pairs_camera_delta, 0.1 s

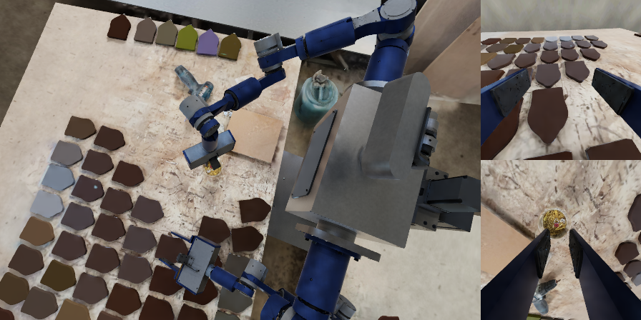R -112 4 873, -13 26 96, -87 44 -23, 24. L -245 302 841, -86 -26 44, 37 -91 18, 86. Camera 1001, 0 -20 -98

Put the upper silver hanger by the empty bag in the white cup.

R: position x=+0 y=-4 z=+3 rotation rx=+0.0 ry=+0.3 rz=+0.0 grip=+1 | L: position x=+0 y=+0 z=+0 rotation rx=-0.1 ry=+0.0 rz=+0.0
